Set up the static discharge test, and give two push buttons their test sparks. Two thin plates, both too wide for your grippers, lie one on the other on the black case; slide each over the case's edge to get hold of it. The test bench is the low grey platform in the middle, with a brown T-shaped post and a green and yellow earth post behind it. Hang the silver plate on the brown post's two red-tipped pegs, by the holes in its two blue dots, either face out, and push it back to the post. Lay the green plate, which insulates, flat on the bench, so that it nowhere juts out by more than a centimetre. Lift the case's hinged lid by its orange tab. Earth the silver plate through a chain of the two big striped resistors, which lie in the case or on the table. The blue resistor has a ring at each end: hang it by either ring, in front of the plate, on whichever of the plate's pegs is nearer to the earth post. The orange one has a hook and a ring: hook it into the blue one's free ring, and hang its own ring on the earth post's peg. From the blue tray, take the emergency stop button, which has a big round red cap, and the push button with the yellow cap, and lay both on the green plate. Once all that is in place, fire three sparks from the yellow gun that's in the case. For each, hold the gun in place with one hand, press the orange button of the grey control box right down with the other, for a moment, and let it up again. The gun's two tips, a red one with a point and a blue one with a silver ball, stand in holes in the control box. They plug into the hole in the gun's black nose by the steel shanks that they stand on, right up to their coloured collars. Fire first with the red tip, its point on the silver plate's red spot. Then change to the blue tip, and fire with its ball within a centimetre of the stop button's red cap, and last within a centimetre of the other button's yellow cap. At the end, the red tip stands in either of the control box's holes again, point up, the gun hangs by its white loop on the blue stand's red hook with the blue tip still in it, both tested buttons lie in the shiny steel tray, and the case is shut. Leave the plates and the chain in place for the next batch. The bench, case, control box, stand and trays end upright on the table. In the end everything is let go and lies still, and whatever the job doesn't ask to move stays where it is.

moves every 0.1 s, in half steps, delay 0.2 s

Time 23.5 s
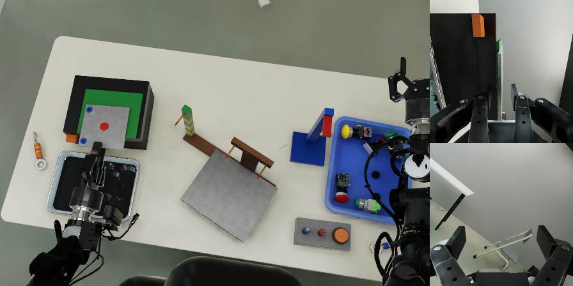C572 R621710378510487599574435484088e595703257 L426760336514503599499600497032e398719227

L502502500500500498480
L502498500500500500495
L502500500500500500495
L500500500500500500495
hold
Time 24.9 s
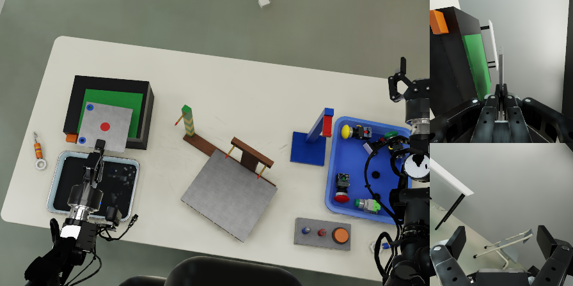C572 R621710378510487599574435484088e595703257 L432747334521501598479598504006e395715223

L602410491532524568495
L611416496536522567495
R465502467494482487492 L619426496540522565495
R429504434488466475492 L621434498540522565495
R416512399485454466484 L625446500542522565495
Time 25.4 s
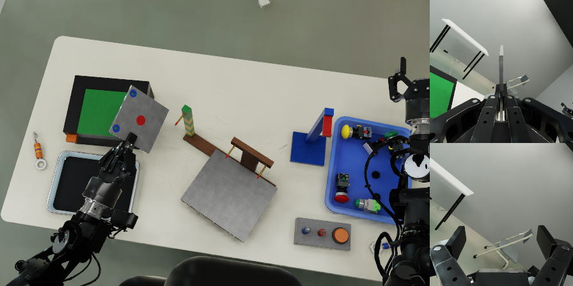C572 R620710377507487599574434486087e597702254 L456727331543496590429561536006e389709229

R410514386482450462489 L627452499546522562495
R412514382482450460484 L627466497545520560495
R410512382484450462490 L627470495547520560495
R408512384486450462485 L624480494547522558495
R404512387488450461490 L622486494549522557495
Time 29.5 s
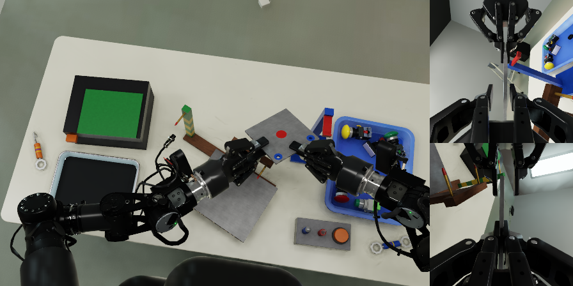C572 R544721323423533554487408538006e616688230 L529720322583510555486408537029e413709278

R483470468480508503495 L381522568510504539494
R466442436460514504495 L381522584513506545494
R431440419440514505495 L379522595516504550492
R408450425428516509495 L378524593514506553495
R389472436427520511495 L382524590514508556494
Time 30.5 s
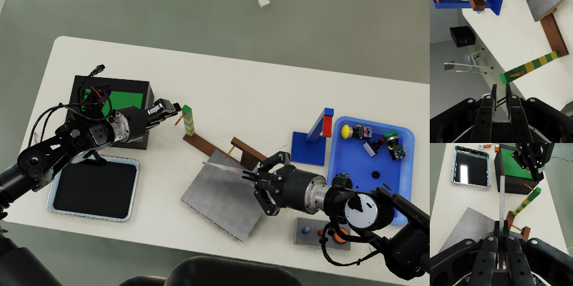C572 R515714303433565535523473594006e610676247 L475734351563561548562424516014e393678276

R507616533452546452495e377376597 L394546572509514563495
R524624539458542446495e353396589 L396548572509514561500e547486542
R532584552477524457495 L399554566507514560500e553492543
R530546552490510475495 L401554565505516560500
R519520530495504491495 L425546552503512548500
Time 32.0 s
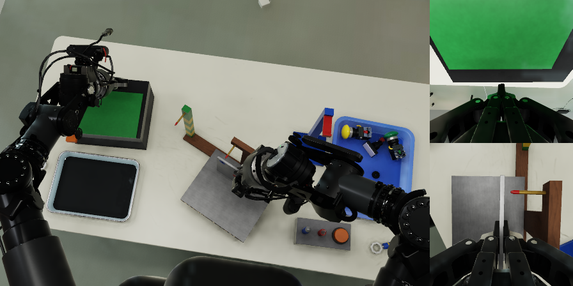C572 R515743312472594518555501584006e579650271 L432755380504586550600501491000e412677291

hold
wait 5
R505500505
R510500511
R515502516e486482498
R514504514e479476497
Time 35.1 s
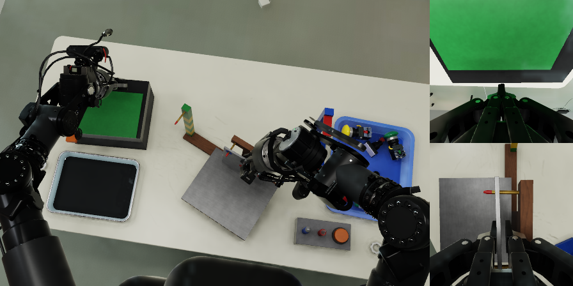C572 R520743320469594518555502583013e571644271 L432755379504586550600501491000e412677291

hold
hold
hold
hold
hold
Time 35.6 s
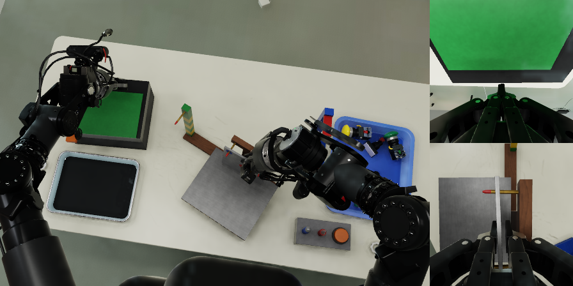C572 R520743320470594518555502583013e570642270 L432755379504586550600501491000e412677291

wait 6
R500478500
R500456500
R501458508502500500522
R504472514502500500522e484480490
R509486517500500500538e481488497
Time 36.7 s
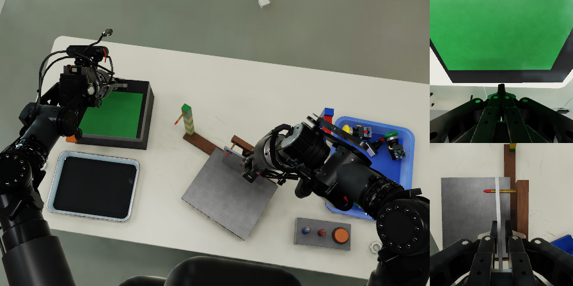C572 R521739320470594518555502583016e570640269 L432755379504586550600501491000e412677291

R516492528504500499527
R509508517500498502535
R508522511498500500522
R503532506498500500513
R498536500
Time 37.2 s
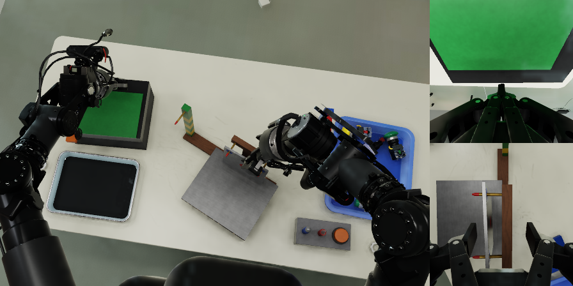C572 R523737324470594518555501583070e568639269 L432755379504586550600501491000e412677291

R500524500500500500472
R502510502500500500471
R501502504500500500460
R503502504500500500467e490498501
R500502500500500500478
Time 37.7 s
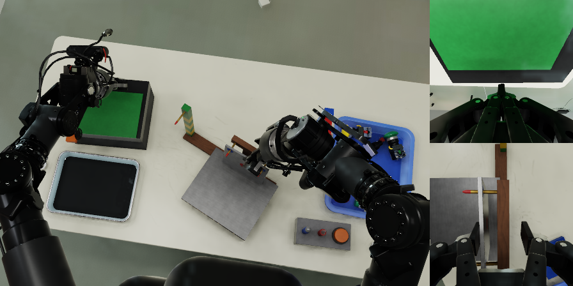C572 R524742325470594518555501583047e567642271 L432755379504586550600501491000e412677291

R498500500500498500493
hold
R501498504
hold
hold
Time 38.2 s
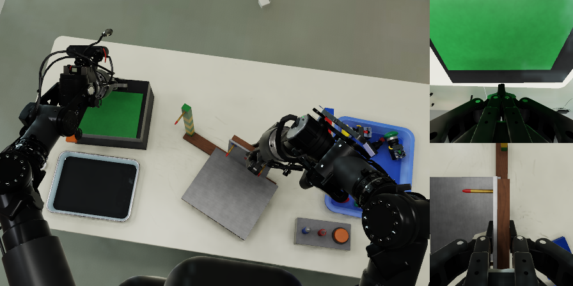C572 R524743325470594517555502584021e566642271 L432755379504586550600501491000e412677291

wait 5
R500484500500500500513 L500522500
R500468500500500500513 L500544500
R524454486507488491500 L500540488
R548450471513474482500 L501520478
R578468454518452471500 L499504468
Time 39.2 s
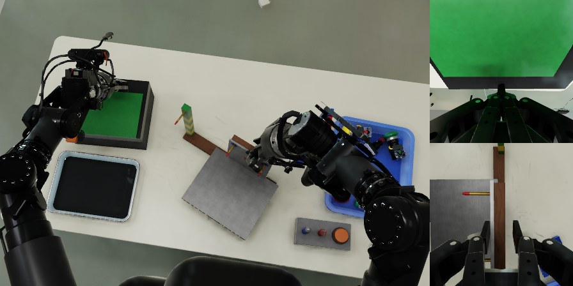C572 R525738326471594519554499584033e567639269 L431760379504586551600501491000e413679291

R595488445519436465500 L496502460
R592508440509428462500 L495502456
R581516444500426462500 L494502456
R569530445492426463500 L496502472
R560538444486426464500 L498502488
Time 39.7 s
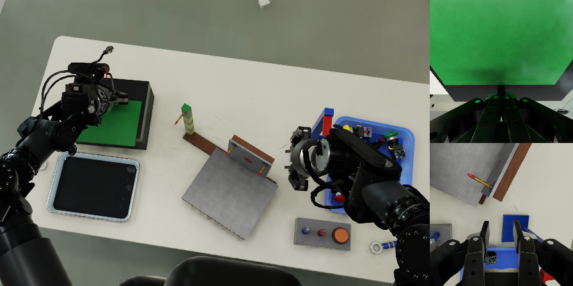C572 R546734317489597523500476597033e571629259 L431761371504586551600501491000e406678287

R556548443482426462500 L492474485499494492514
R554556441478428463500 L486446476502490484506
R553562437477428465500 L459446439506476459506
R555566435475426467500 L441462404509464438500
R556568429471426470500e459530534 L421486376508460434512
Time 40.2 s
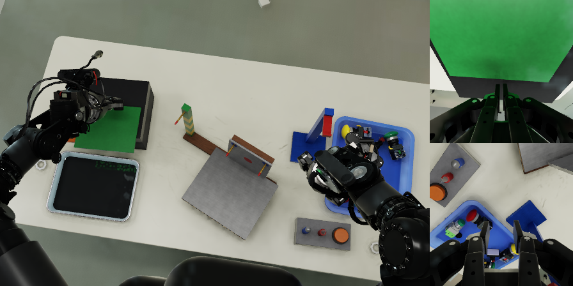C572 R563744305510599512433498574033e566630262 L430755364511585551599489496006e398674280

R560568428467428471500e465538536 L431490375509460436510
R568564427465426471500 L453504378509462436518
R568562429466426473500 L472514383511464438513
R572558429462426475500 L496530406513472437522
R575556432460426478500e527558530 L514538433513476435516
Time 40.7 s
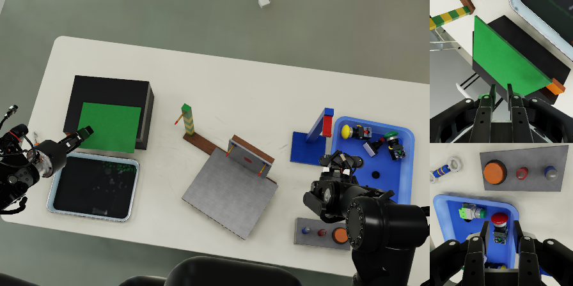C572 R579759292533594504406532511033e559638270 L420750338539561569571432520023e380666254

R578550440458426478500e540558526 L518542473510484432525
R574546442457430480500 L516540500510492430517
R575538450457430480500 L490530514510490432510e527698381
R573536459455428480500e521560517 L463536510506486432500e555708379
R568532468455428480500e526560512 L443534500501482453500e554658399
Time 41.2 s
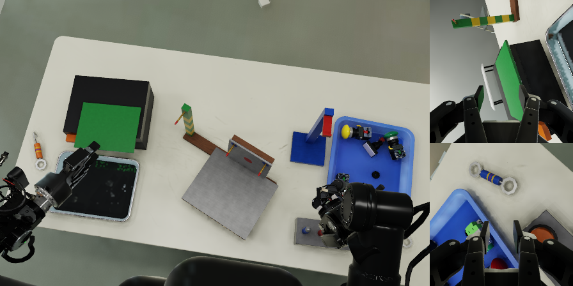C572 R599770280550586502433541438033e562652276 L427753331556529578527405516056e380682248

R562532470457430480500 L440536491498480472500e545602424
R555528474456430478500 L461530486494486489500e528550457
R545528479458430478500e497566509 L493510495
R530524483467442481500e512554502
R517522481476458487500
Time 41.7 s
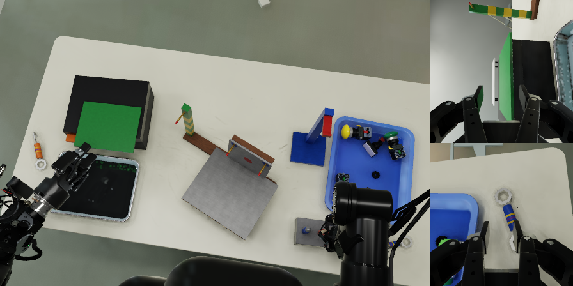C572 R616777276564576509496515401033e562667280 L421757332555514582502401515057e387706233

R506514487487478494500 Le512516488
R501506490494494499500 Le512516488
R495504495e508500499
R495502495e510498499
R497502494
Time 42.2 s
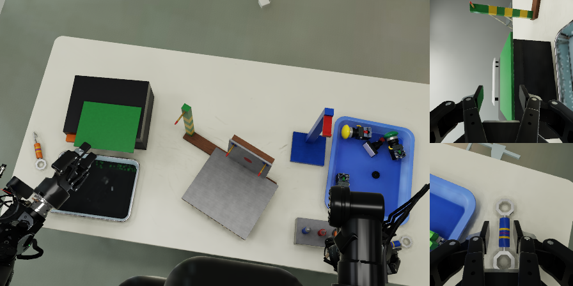C572 R620780274567573515522500402033e563675280 L422757332555514582502401515057e388708232

R497502494
R497502496
hold
hold
hold
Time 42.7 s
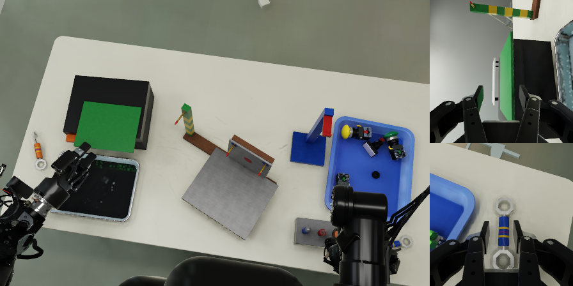C572 R620780274567573515522500402033e564674280 L421757332555514582502401515057e389708232

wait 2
L510502513500502500500
L520504525
L525502535502504498500
L525502535502506498500e526532524
L516498524502504500460e520524511
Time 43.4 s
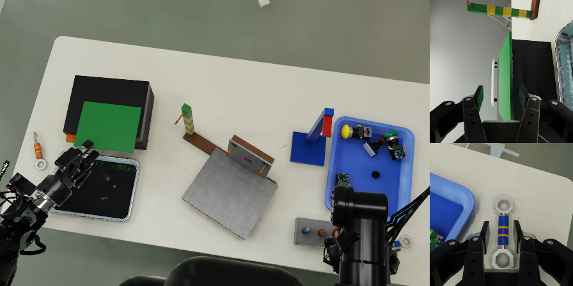C572 R620780274567573515522500402033e564674280 L424758334556514581502401516057e390710234

L506494513502498498460
L503498504500500500460
L500496502502500500474
L500496502502500500487
L500496502502500500494
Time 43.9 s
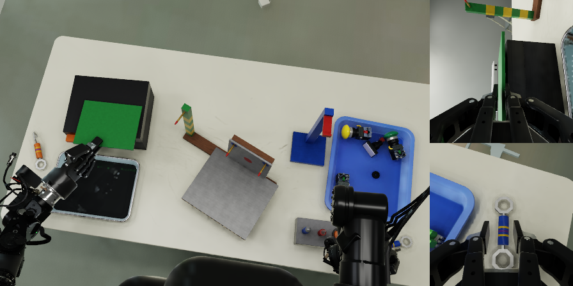C572 R620780274567573515522500402033e564674280 L426759338558514580502401516009e393714236

L502496502502500500495
L502498502500500500495
hold
hold
hold
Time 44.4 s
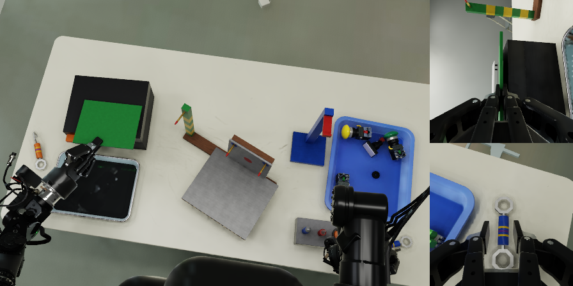C572 R620780274567573515522500402033e564674280 L426759338558514580502401515006e392713236

hold
L503476479502502500495
L506452461502506502495
L547470438505516503495
L588496426505526505495e506502459
L611510417502530502495e517516463
L610506421502528498495
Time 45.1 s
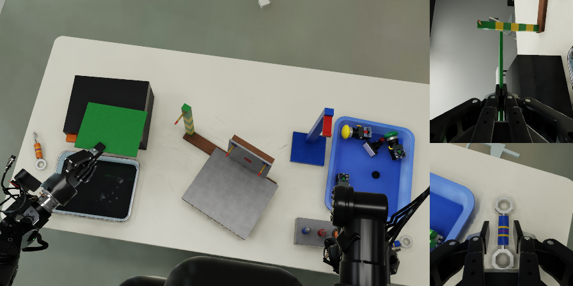C572 R620780274567573515522500402033e564674280 L433752330564512576505401511006e390710230

L609512419500526498495
L607512419498524498495
L607514417495522497495
L607516417493520497495
L607520417494516499495e533524465
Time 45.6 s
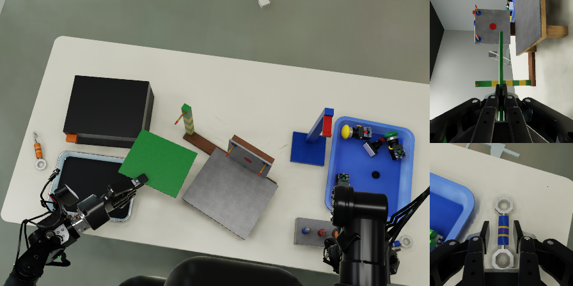C572 R620780274567573515522500402033e564674280 L461755310580512558508401509006e393713223

L607518417494514499495e539524462
L603518420493508497495
L602520422496506499495
L577530460
L554534496
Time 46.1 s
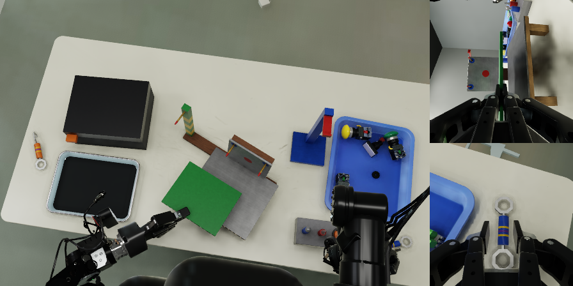C572 R620780274567573515522500402033e564674280 L487760289587515547510401512006e401718216

L526524510
L512506502
hold
hold
hold
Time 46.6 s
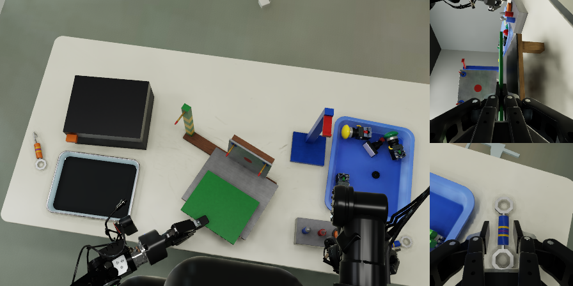C572 R620780274567573515522500402033e564674280 L496765287588514546509401513006e407722216

L500508502498500502495
L501512504
L501514504
L501514504498500502495
L500510502498500502540
L500502500498500500540
L500502500500500500540
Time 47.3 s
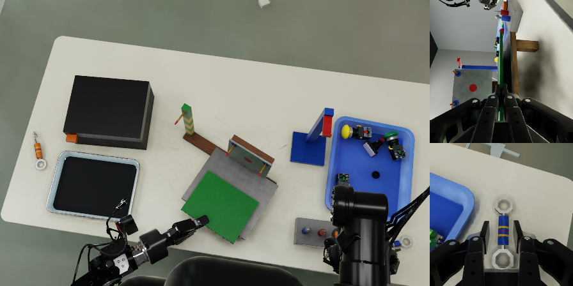C572 R620780274567573515522500402033e564674280 L496768288587516546511402514010e408723216

L500502500500500500539
L500502500500500500526
L500502498498500500513
hold
hold
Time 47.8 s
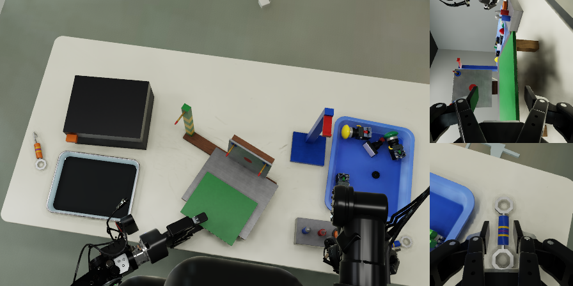C572 R620780274567573515522500402033e564674280 L496768288587516546511402514071e408723216

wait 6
L502500486
L505500469
L508500458
L508500458
L504500475
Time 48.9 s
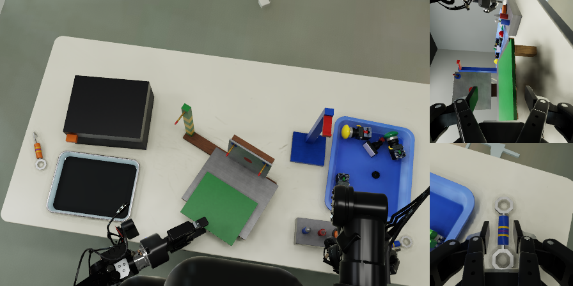C572 R620780274567573515522500402033e564674280 L497768284587517546511402515072e408722214

L502500490
L500490500
L502480500
L500474500
L498474500
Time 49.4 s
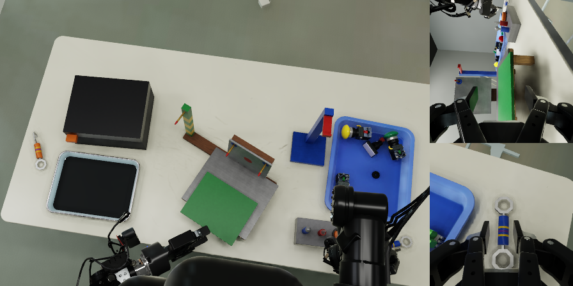C572 R620780274567573515522500402033e564674280 L498767279587517546511402515072e408721211

L498486500
L498496500
hold
hold
L506500515
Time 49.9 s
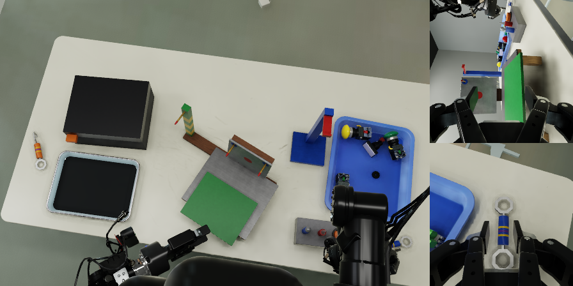C572 R620780274567573515522500402033e564674280 L498763279587517546511402515072e407720210

L512500528
L519498536
L521498533
L521498533
L521496533
L513498522
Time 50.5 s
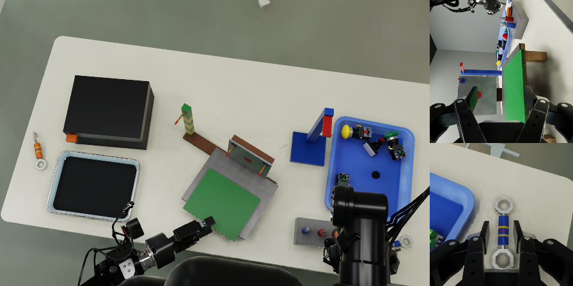C572 R620780274567573515522500402033e564674280 L501764285587517546511402516072e409723213

L505496509
hold
hold
L476500489
L450500479502496502500
L412508509501490504491
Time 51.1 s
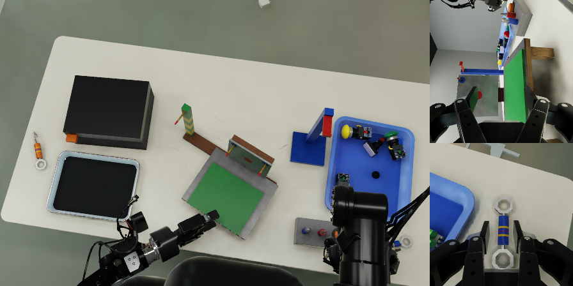C572 R620780274567573515522500402033e564674280 L503763288587516546511402515072e410724216

L389508545501484506491
L377510567503482508484
L380510564503482508489
L379510567503480508482
L379506569503478508488
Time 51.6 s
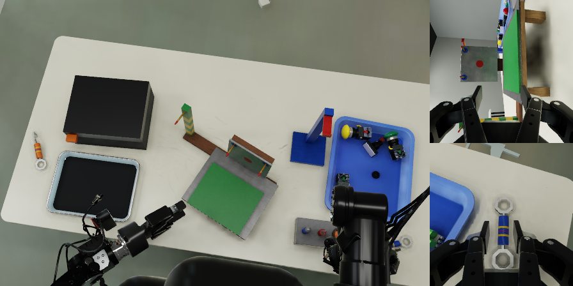C572 R620780274567573515522500402033e564674280 L479764296581518556511402515058e402718214

L377508569503474508481
L377508569505472507487
L376512565505466507482
L376512565505462505488
L375516559504456501484
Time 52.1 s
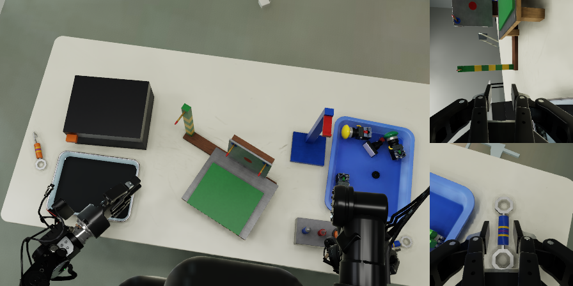C572 R620780274567573515522500402033e564674280 L448765313565519574513402514030e398715217

L375516557504450499489
L376520553502446498481
L378522551503444495486
L401520541503454495500
L426518531503464495500
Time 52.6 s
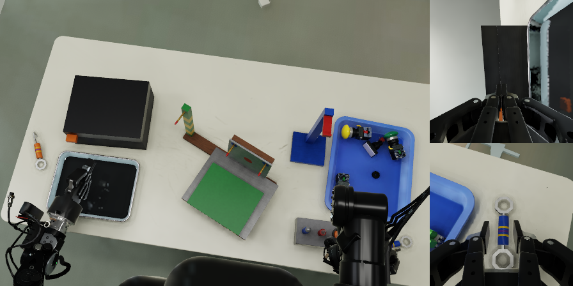C572 R620780274567573515522500402033e564674280 L416769328528517595507402516002e402719218

L463508520502480498500
L491502507500494498500
hold
hold
hold
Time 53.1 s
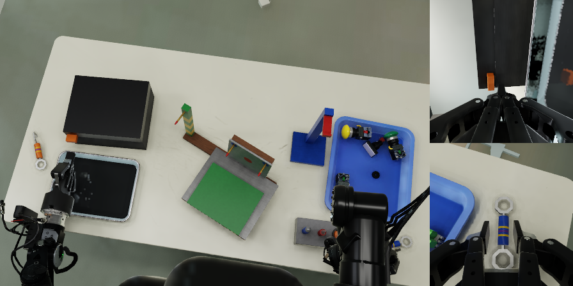C572 R620780274567573515522500402033e564674280 L403772333508516598501401516000e407724221

hold
L501500520
L502502540
L506500552
L508502551
L505478532502500502500
L504452514
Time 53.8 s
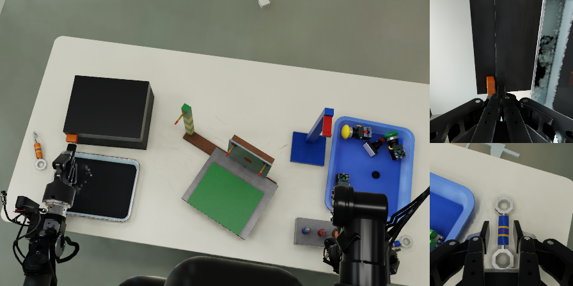C572 R620780274567573515522500402033e564674280 L403773340507516598501401516000e407725226

L502420514508500499500
L502406516508500499500
L502400530508500501500
L504404540508500501500
L506410552508500501500
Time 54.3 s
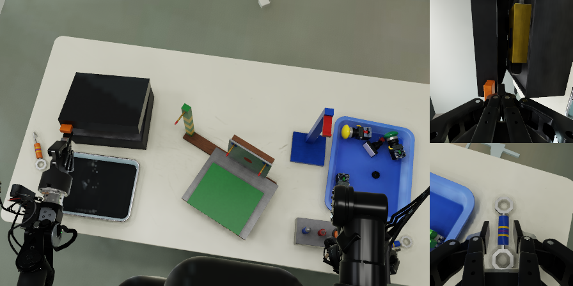C572 R620780274567573515522500402033e564674280 L404758345507514599501401514000e404723225

L505410562510500501500
L507416572510500501500
L508424578508498501500
L509434586508498501500
L510442592510500499500
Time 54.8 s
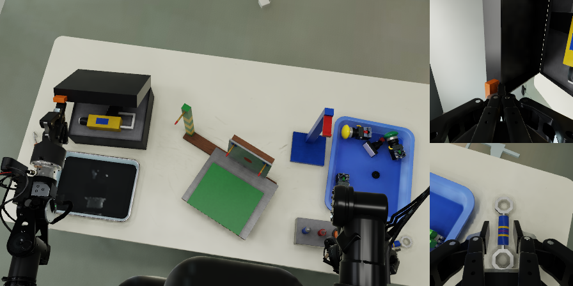C572 R620780274567573515522500402033e564674280 L405739359506509599501400509000e402722233

L512458591508500499500
L512468591506500501500
L510480583506500501500
L511488573506500499500
L495512509496502511514
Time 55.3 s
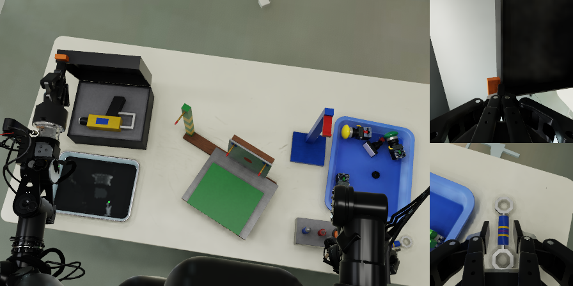C572 R620780274567573515522500402033e564674280 L407729380506504600501400504000e404721251

L482530446487504524506
L456564420473506547506
L444588423460508560500
L441590428459512565508
L445586427459516565506e439436469
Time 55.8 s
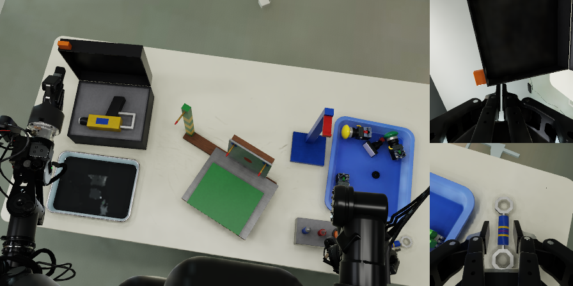C572 R620780274567573515522500402033e564674280 L403737376507517598524404515005e399717250

L446586425457518563510e444432480
L444582425457518563507
L444580423457522561517
L446578421456524559514
L440574420456526557509
